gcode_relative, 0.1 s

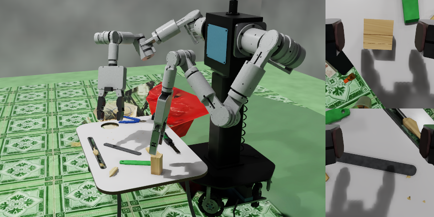R 625 -150 192, 18 35 -92, 74 -67 -11, 101. L 470 160 138, 15 -10 -98, -58 -82 0, 101. Camera 982 1680 921, -32 -88 -34, -94 34 0

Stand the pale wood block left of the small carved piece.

T1 G91 G1 X0.0 Y0.0 Z0.0 A0.0 B0.0 C0.0 S100.7
T2 G91 G1 X-0.5 Y0.1 Z-5.1 A0.0 B0.0 C-0.9 S83.5
